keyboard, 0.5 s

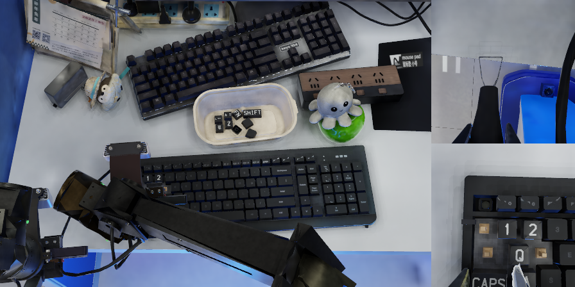R -157 842 302, 0 87 50, 100 -3 5, 32. L -292 794 180, -2 98 18, 100 0 8, 24. Camera 878, -3 90 43, 100 3 0

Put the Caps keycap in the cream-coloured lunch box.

R> f1 s1 x11 L> x24
